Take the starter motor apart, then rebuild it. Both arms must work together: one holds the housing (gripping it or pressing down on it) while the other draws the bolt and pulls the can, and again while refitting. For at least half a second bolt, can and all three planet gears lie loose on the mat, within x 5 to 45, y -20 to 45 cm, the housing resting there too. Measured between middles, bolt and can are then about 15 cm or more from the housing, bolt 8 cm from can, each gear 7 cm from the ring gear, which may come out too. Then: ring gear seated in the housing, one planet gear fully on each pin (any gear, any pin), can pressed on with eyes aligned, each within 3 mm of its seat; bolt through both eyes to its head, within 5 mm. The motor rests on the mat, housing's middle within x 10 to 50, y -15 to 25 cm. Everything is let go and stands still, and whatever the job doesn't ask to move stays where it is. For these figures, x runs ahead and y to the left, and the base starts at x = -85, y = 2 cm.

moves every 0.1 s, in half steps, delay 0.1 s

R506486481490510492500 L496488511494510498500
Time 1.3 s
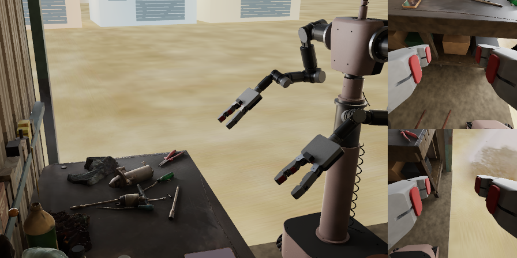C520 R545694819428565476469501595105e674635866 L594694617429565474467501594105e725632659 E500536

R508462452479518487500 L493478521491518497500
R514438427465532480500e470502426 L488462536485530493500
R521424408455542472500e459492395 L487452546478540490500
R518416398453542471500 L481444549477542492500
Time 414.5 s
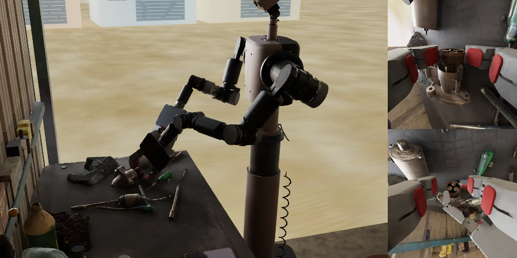C520 R452691686456577454573501431075e533637775 L437704669453576545560565453026e537626590 E500536

hold
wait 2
L500496500
L498496500
L498496502
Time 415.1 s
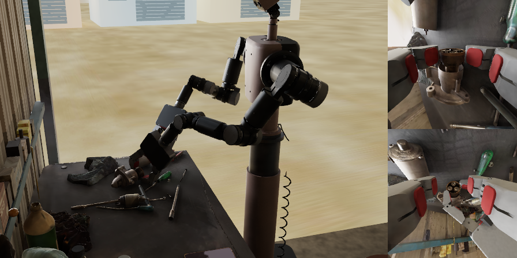C520 R452691686456577454573501431075e533637775 L438704669453576545560565453026e537626590 E500536

hold
hold
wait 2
L498498502
L498498502
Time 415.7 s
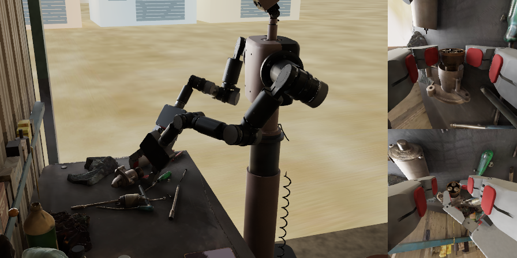C520 R452691686456577454573501431075e533637775 L437704668452576544560565453025e537626590 E500536

hold
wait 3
L498498502
L496498500
L496498498
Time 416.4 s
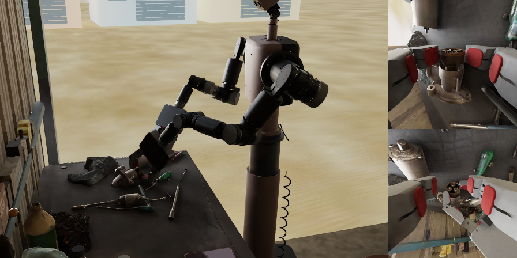C520 R452691686456577454573501431075e533637775 L437704668452576544560565453025e537625590 E500536

L496498498
L496500496
L496500496
L498498496
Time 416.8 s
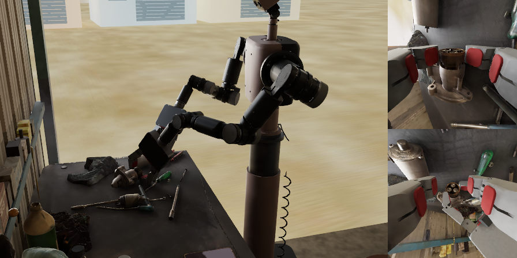C520 R452691686456577454573501431075e533637775 L436703668452576544559565453025e536625590 E500536

L496498496
hold
hold
hold
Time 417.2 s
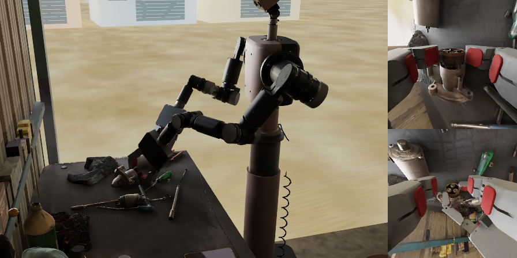C520 R452691686456577454573501431075e533637775 L436703668453576545559565453025e536624590 E500536

hold
L502500498
L502502498
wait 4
L502500500
L504500500
hold
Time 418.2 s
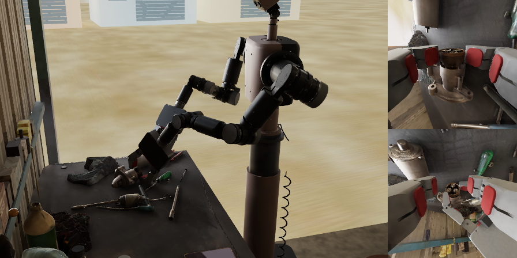C520 R452691686456577454573501431075e533637775 L436703668452576545559565453025e536625590 E500536

L502502500
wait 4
L498498498
L498498496
L498500496
L496500496
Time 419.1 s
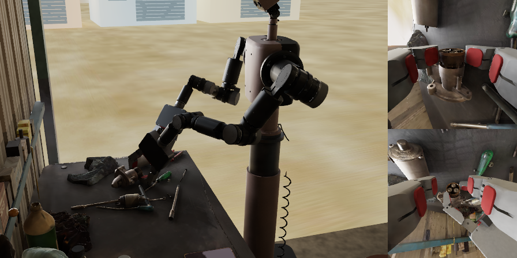C520 R452691686456577454573501431075e533637775 L436703667452576545559565453025e537625589 E500536

L496500496
hold
hold
hold
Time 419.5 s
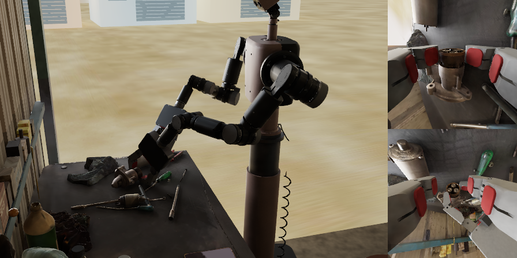C520 R452691686456577454573501431075e533637775 L436704667452576545560565453025e536625589 E500536

hold
L498498498
L498498496
L498498498
hold
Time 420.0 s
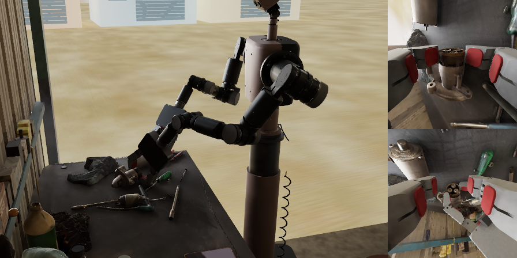C520 R452691686456577454573501431075e533637775 L436704667452576545559565453025e536625589 E500536

hold
hold
L500498498500500500508
L500496498
L502496498500500500514
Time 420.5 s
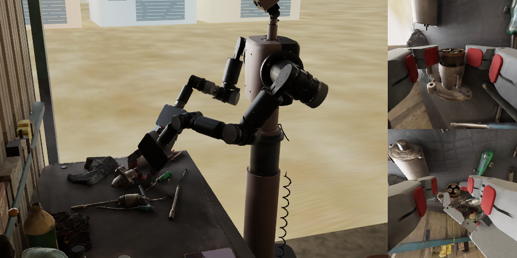C520 R452691686456577454573501431075e533637775 L436703667453576545559565453025e536625589 E500536

L502496498500500500509
L502496498500500500509
L502496498500500500509
L502498498500500500511
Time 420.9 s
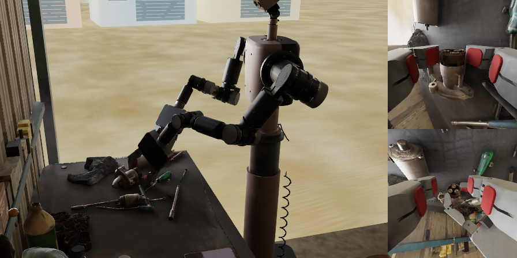C520 R452691686456577454573501431075e533637775 L436702666452576545559565453032e536625588 E500536

L502498498
L502496498500500500512
L502496498500500500508
L502496496500500500507
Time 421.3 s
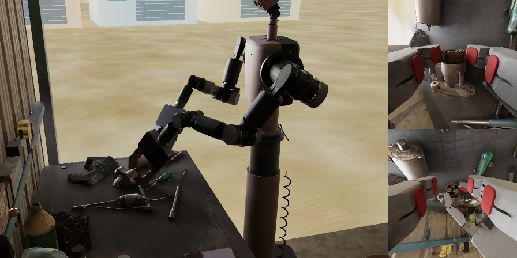C520 R452691686456577454573501431075e533637775 L436701666452575545559566453045e537625588 E500536

L502498496500500500507
L502498498500500500511
L502496498500500500512
L502496498500500500509
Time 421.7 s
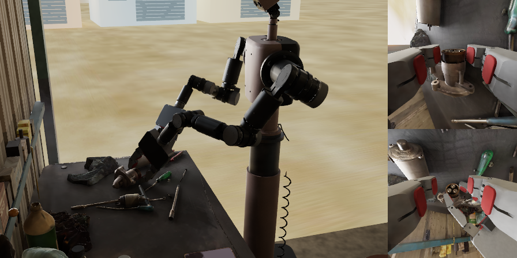C520 R452691686456577454573501431075e533637775 L436701666452575545559566453057e537625587 E500536

L502498498500500500507
L506492495
L511486491
L511484491
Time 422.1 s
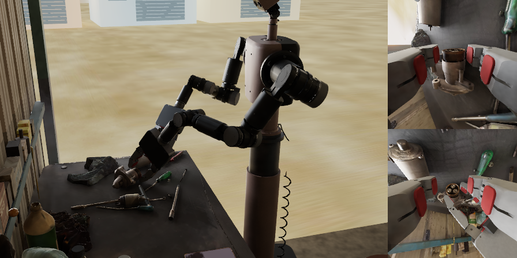C520 R452691686456577454573501431075e533637775 L437699665452575545559566453066e537626586 E500536

L511484489500500500505
L507490493
hold
hold
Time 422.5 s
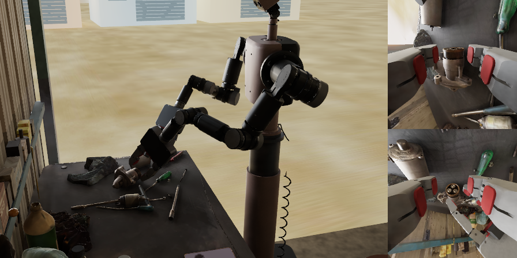C520 R452691686456577454573501431075e533637775 L439696663452575545559566453070e538627584 E500536

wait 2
Re496502502 Le500504500
Re494506499 Le498508500
Re492512497 Le496512498
Re490516497 Le494516498
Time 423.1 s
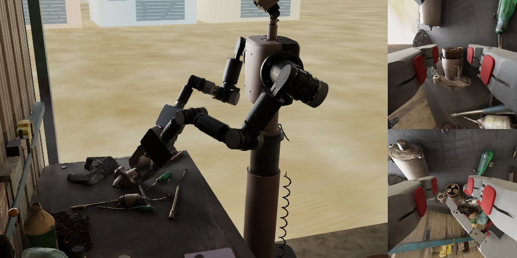C520 R452691686456577454573501431075e533637775 L439697663452575545559566453070e538628584 E500536

Re492516497 Le496516500
Re490512497 Le494514498
Re492512497 Le496512498
R500494500e490510497 L500494500e494512498
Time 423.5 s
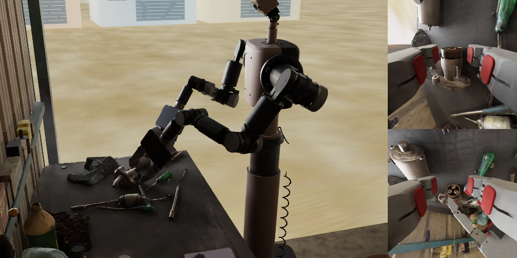C520 R452692686456577454573501431075e532640774 L439698663452576544559565453070e538630583 E500536

R500494500e486514497 L500496500e492516497
Re492514495 L500498500e494514498
R500496500e490512495 L502494500e494512498
R502496500e486514497 L500494500e492516497
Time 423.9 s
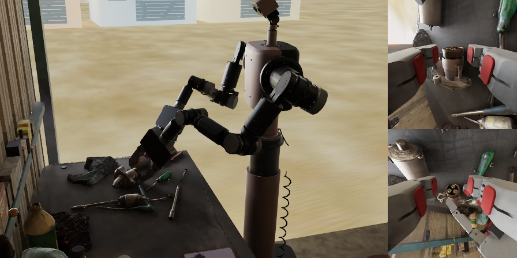C520 R452691686456577454573501431075e531641774 L439697663452575545559566453070e537632583 E500536

R500496500e490512497 Le494514499
R500494502e490510495 L502494500e494510498
R500494500e490510495 L500496500e494510498
R500492500e488508495 L500492500e492510499
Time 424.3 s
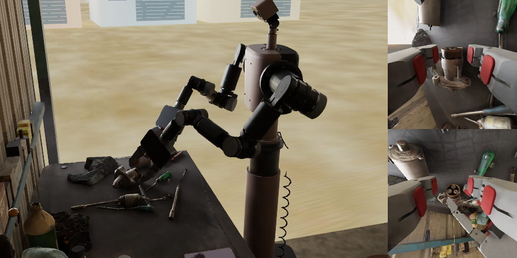C520 R452692686456577454573501431075e529644773 L439698663452575545559566453070e536635583 E500536

R500494500e486512495 L502494500e492514497
R498496498e490512495 L500498500e494514499
R502494500e490510495 L500494498e492510499
R502494500e486512495 L500494500e490512497
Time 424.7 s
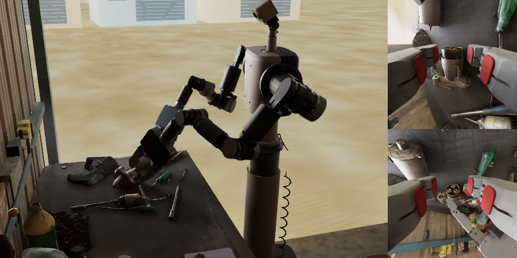C520 R452691686456577454573501432075e528645773 L439697663452575545559566453070e536636583 E500536

Re492510495 Le494510499
R500494502e492504495 L502494500e496506500
R500494502e492504497 L500494498e494506499
R500496500e490506497 L500494500e494506498
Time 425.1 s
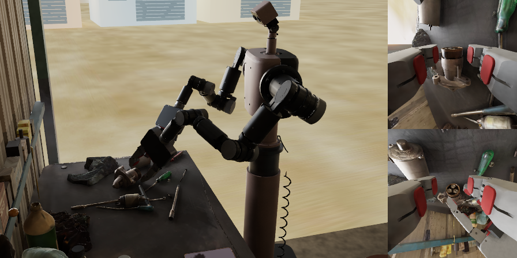C520 R452691686456577454573501431075e528646772 L439697663452575545559566453070e535638583 E500536

Re490508495 Le494508498
Re490510495 Le494510499
Re496508498 Le498508500
Re496502498 Le496502500
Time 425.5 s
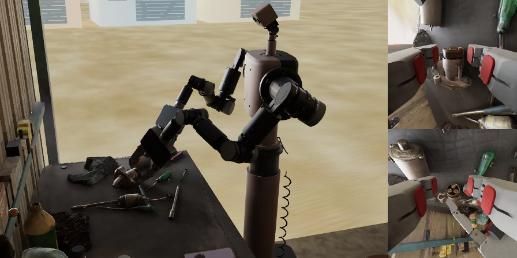C520 R452691686456577454573501432075e527647772 L439697663452575545559566453070e534639583 E500536

R500496500e494502498 Le496504500
R500496500e492504497 L500496500e496504500
Re492506497 Le494506499
Re492508497 Le494508499
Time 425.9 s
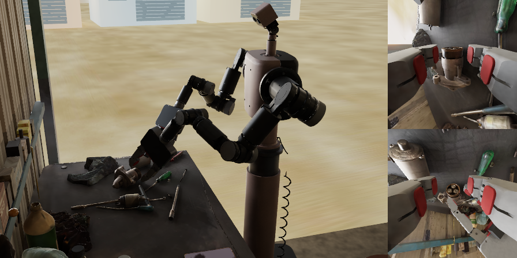C520 R452691686456577454573501431075e526648772 L439697663452575545559566453070e534639583 E500536

Re492510497 Le494510499
Re490510497 Le494510498
Re496508498 Le496508500
Re496504498 Le498504500
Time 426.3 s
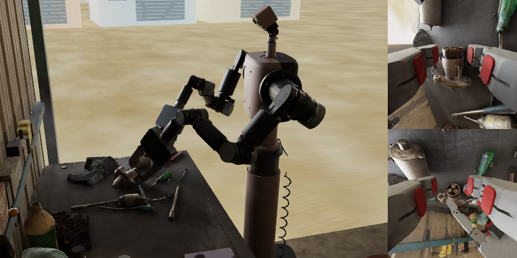C520 R452691686456577454573501432075e526649771 L439697663452575545559566453070e534640583 E500536

Re494502498 L500496500e496504500
Re494504498 Le496504500
Re494506498 Le494506499
Re492508497 Le494508498
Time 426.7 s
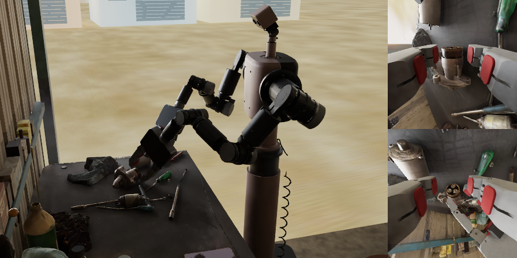C520 R452691686456577454573501431075e526649771 L439697662452575544559566453070e534640583 E500536

Re492508497 Le494508499
Re492508497 Le496508500
Re494508498 Le494508498
Re492508497 Le494508498
Re492508499 Le496508498
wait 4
L504494494
L509488491
L509480485500498500495
L510474479498498498495
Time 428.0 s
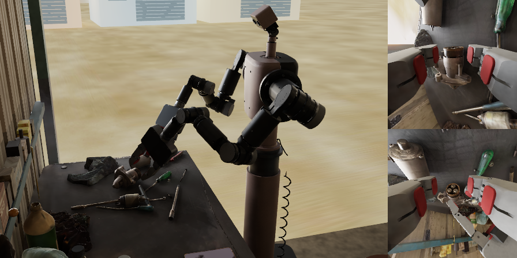C520 R452691686456577454573501431075e526649771 L440694662452575545559566453067e533639582 E500536

R493510493500496500490e509506487 L498476474494496496480
R487520485498492500490e507504487 L487478469492492495482
R485524483498494498488 L483478464492492495479
R483524487500494498487 L485478469492494495481
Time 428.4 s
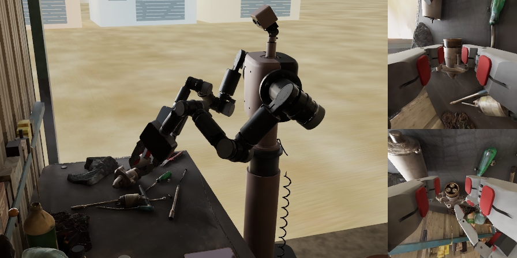C520 R450693684458577452575500434057e526649770 L439690655452579539563561452035e531635582 E500536

R483522487500494500486 L484484475494494496488
R483522485500494500488 L484492481494494496486
R483524485500494500490 L483508493
R483522487500494500493 L484518505
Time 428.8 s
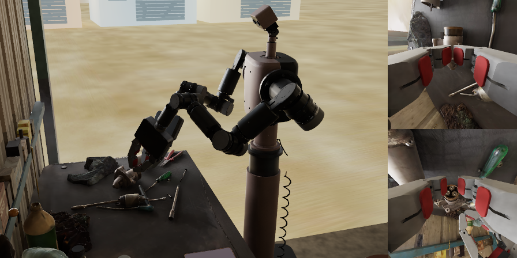C520 R447698680460577450578500438023e525647770 L435687650454582533567557452010e527629583 E500536

R485522487500494500494 L485526509
R487518487500494500492 L485528511
R487516485 L489522507
R485514483 L492516505
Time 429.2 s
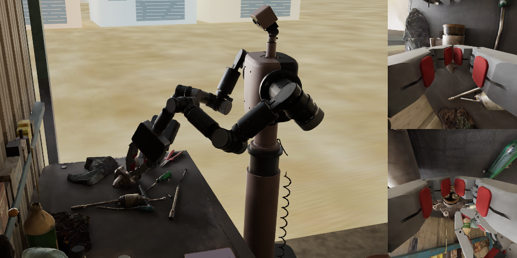C520 R443702677463577448581500442010e523645769 L432693651454582533568557453011e527628585 E500536

R487512483 L494512505
R489510483 L496510504
R495506492 L498506502
hold
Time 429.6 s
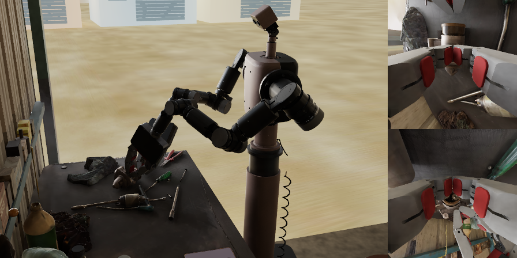C520 R441705674463577448581500442011e522644766 L431695652454583533568556453011e527628587 E500536

hold
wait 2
L498502500
L498504502
hold
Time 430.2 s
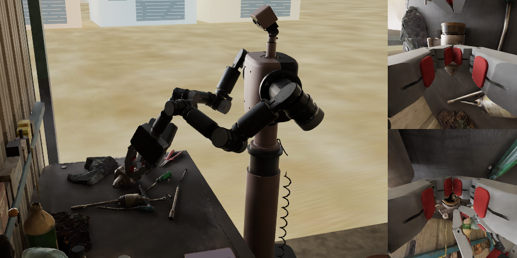C520 R441705674463577448581500442011e522643766 L431696652454583533568556453011e527628587 E500536

R497502494 L498502502
R493504489 L498504500
R493502489 L498504500
R495502492 L498504502
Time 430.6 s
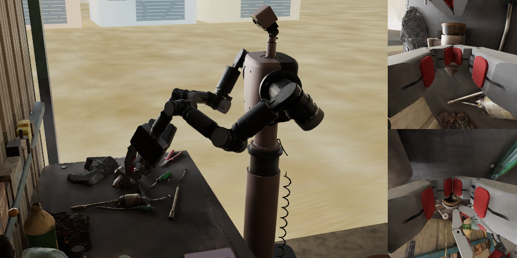C520 R440705673463577448581500442011e522643765 L431696653454582533568557453011e527628587 E500536

R495502494
R494502496
R496500496
R497500494
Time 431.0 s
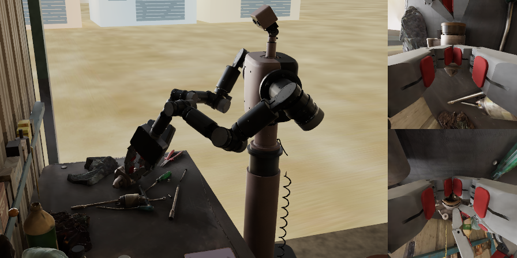C520 R439705671463577448581500442011e521641764 L431696653454583533568556453011e527628587 E500536

R496500496
R498500496
R498502496e490490503
R496502496e488488505
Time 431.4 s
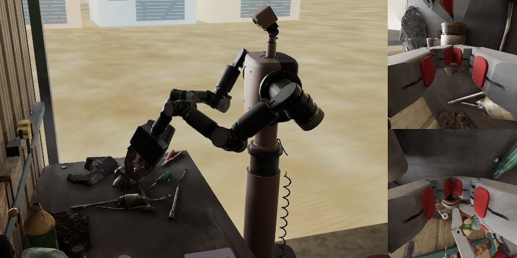C520 R438705670463577448581500442011e520641763 L431696653454583533568556453011e527628587 E500536

R494502497
R496500496
R496500496
R497500494
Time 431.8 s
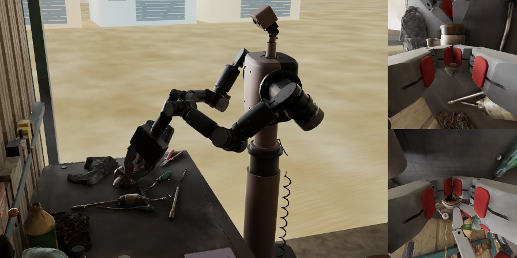C520 R437705669463577448581500442011e519639763 L431696653454583533568556453011e527628587 E500536

R495502492
R495502492
R495500492
R495500494
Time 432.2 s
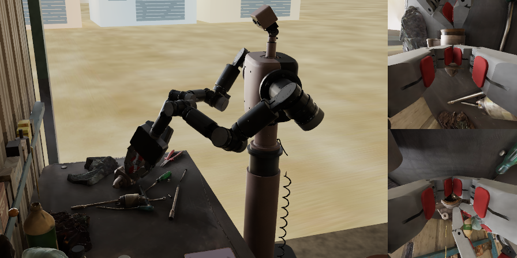C520 R436706667463577448581500442011e518637761 L431696653454583533568556453011e527628587 E500536

R497500494
R495500492
R497500494e492488499
hold
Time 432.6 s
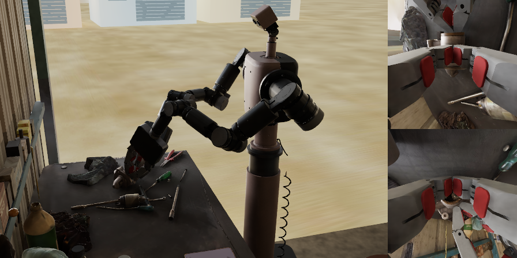C520 R435706666463577448581500442011e518636760 L431696653454583533568556453011e526628587 E500536

hold
hold
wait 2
R498500498 L500502500
R498502496
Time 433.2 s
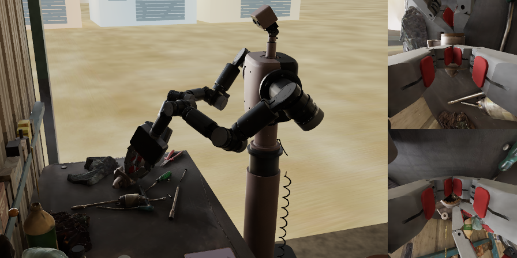C520 R435706666463577448581500442011e517635761 L431696653454583533568556453011e526628587 E500536

R498500496
hold
hold
hold
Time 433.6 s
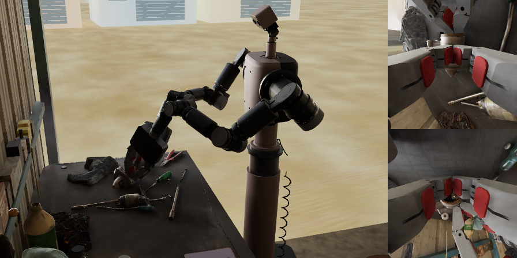C520 R435706666463577448581500441011e517635760 L430696653454582533568557453011e526628587 E500536

hold
R505494506
R511486513
R514474527
R519468540
R516466552502502500516
